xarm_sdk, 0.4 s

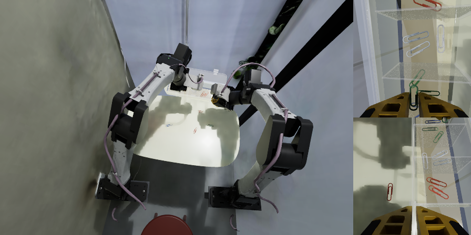R 403 -134 94, 23 70 -67, 97 -15 18, 2. L 470 4 97, 28 -26 -92, -93 15 -33, 7. Camera 8 16 817, 38 2 -92, 7 -100 1
right.set_servo_cartesian([402.9, -133.7, 93.7, 164.8, -45.7, 92.4])
right.set_gripper_position(21)
left.set_servo_cartesian([470.3, 3.9, 96.8, -160.6, -11.9, -103.0])
left.set_gripper_position(64)

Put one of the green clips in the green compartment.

right.set_servo_cartesian([402.9, -134.0, 93.1, 165.1, -45.7, 92.1])
right.set_gripper_position(0)
left.set_servo_cartesian([467.4, 4.1, 77.0, -163.3, -11.4, -102.4])
left.set_gripper_position(16)
